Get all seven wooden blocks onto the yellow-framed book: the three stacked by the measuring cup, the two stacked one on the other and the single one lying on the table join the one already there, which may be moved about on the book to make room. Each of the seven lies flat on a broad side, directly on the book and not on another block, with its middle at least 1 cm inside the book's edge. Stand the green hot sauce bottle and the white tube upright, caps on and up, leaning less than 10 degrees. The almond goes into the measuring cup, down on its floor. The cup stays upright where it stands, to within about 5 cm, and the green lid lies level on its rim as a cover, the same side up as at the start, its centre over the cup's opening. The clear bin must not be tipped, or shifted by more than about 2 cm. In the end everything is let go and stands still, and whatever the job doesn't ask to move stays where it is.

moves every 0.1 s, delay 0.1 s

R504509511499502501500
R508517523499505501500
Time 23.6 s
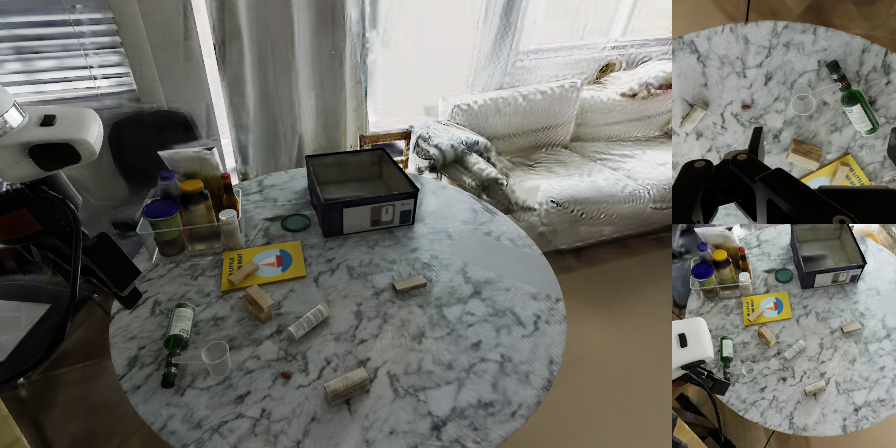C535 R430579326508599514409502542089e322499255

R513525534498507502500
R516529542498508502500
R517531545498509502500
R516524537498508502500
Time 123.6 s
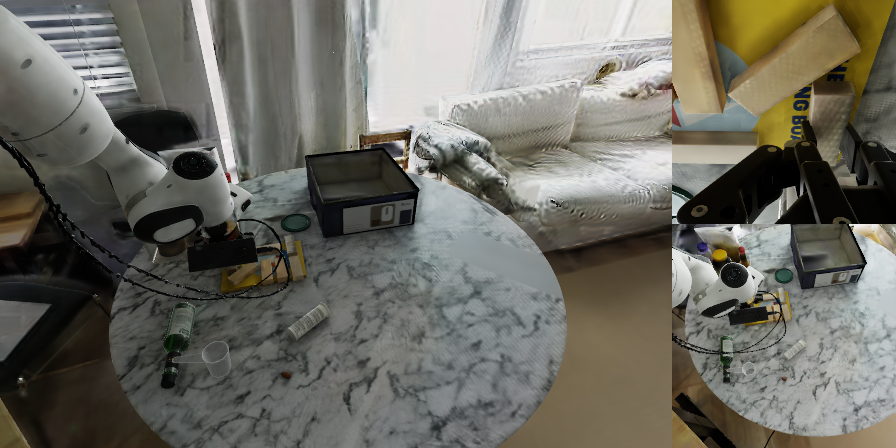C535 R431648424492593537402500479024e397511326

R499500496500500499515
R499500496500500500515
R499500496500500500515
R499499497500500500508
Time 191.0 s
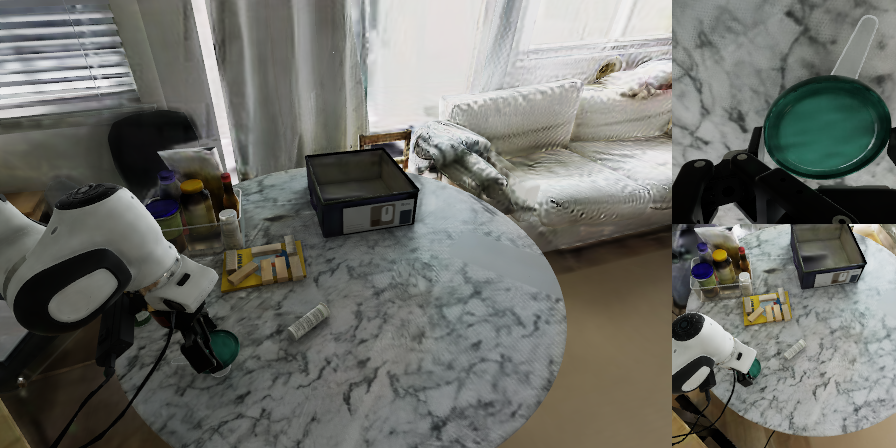C535 R442641352520598508463500593089e372491307

R499489499
R499482498
R499476498
R506465502497498504500
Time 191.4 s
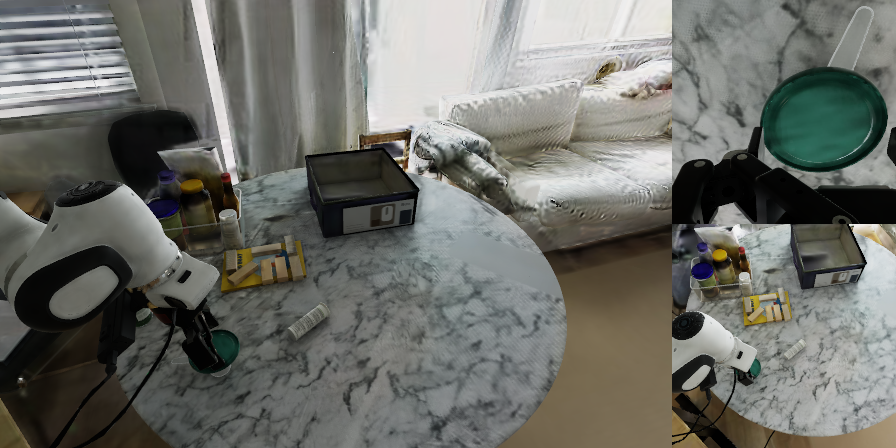C535 R443639353521597509464499593089e372490307

R513457507495495506500
R522463515493492509500
R528473522492490512500
R528486525492489513500
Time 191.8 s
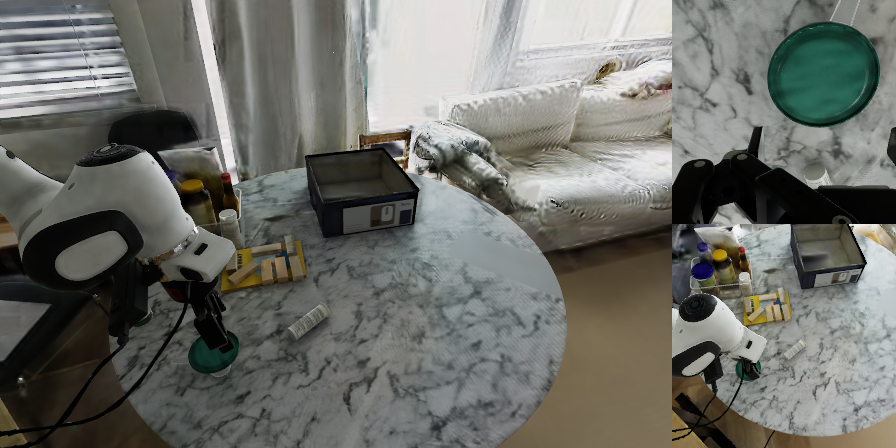C535 R449630355516599504461502592089e368489305

R531496529492489514500
R533504532492489515500
R533508533492489516500
R535509535492489516500
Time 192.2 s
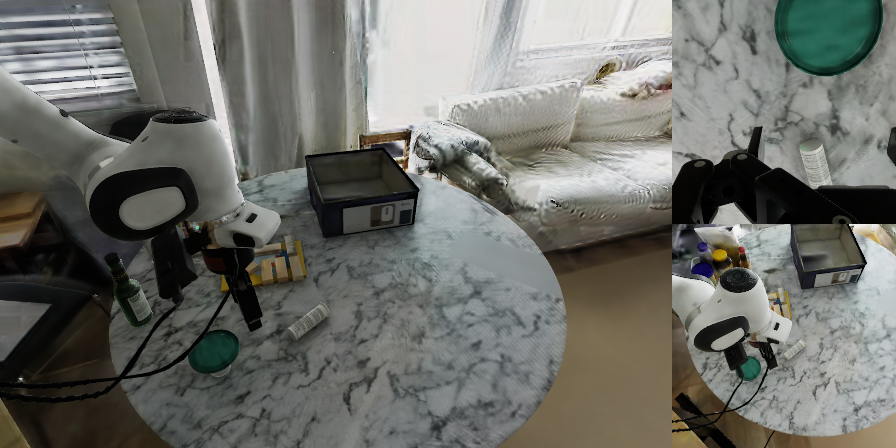C535 R460626361503600495452506588089e376493311

R537508537493488517500
R536506536493489516500
R537505537494489517500
R537505537494489517500
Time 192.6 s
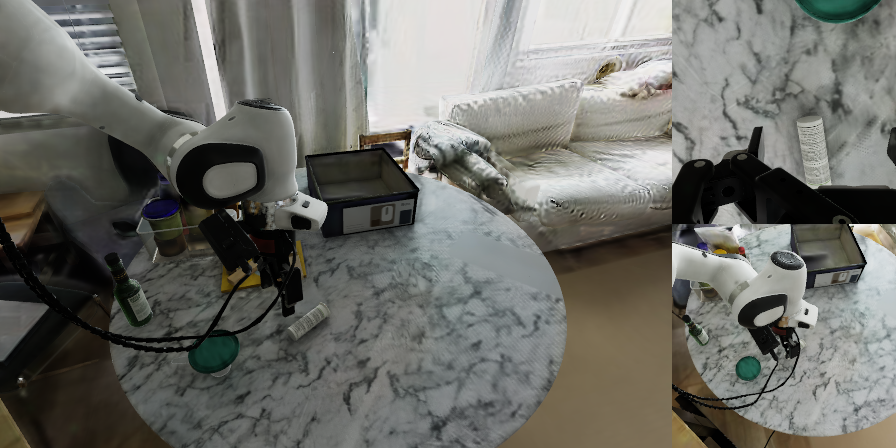C535 R472627368492599486444507583089e389502320

R536504537494489517500
R533510536495489516500
R528514533496490514500
R523516529497491513500
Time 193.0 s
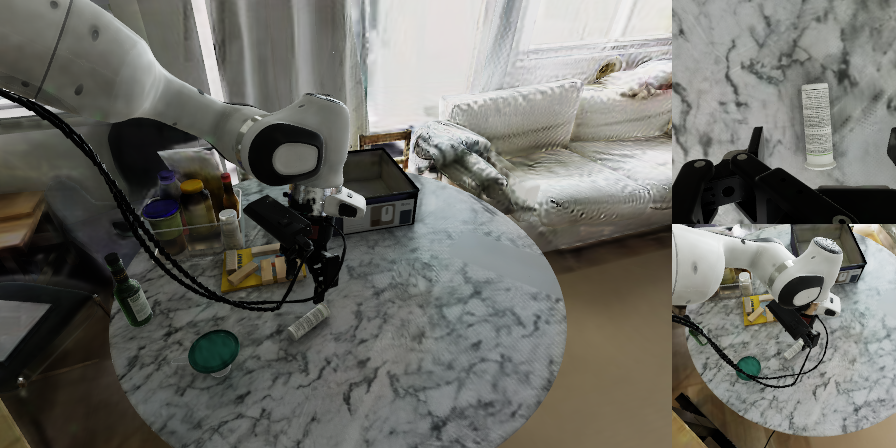C535 R481628373482596479438506578089e400514327

R516513524498492511500
R510512519499494508500
R504510515501495506500
R499508511501495505500
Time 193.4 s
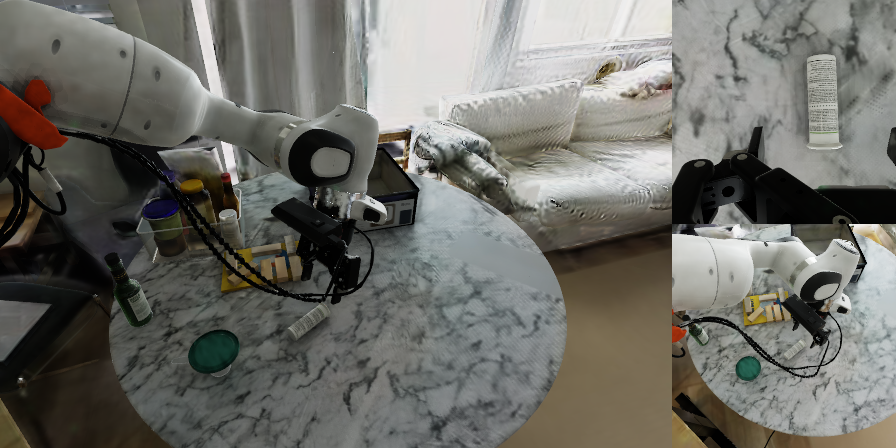C535 R487634377476594474435504576089e408528332

R496506509501495505500
R495504508501496505500
R494504508501496505500
R494504508501496505500
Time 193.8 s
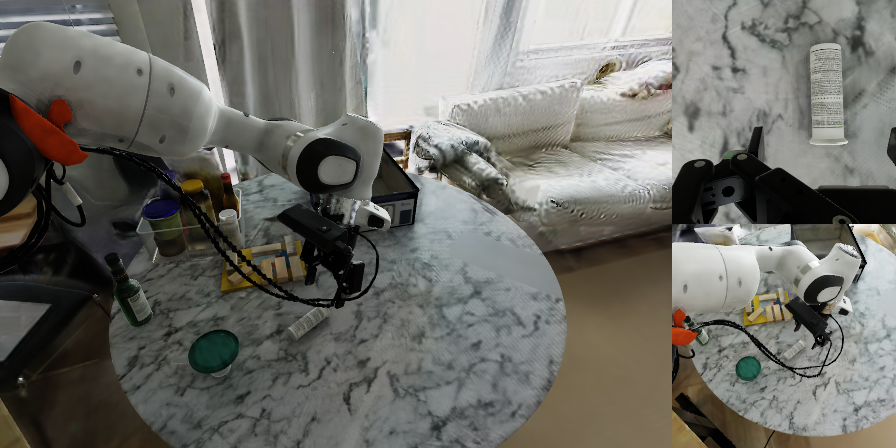C535 R488637378475593474434504575089e410532333

R493502508502496504500
R493500508502496504500
R493497508502496504500
R493495508502496504500
